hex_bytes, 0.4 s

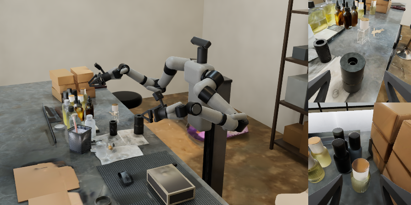R -411 635 2090, -90 35 -26, -28 0 96, 54. L -31 636 1585, -76 26 60, 62 0 78, 75. Base. Camera 758, 0 34 94, 100 0 0

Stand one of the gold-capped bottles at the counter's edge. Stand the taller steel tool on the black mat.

7BA7FB9177A480E81E65F7447A691680B80F7EF29B800800800
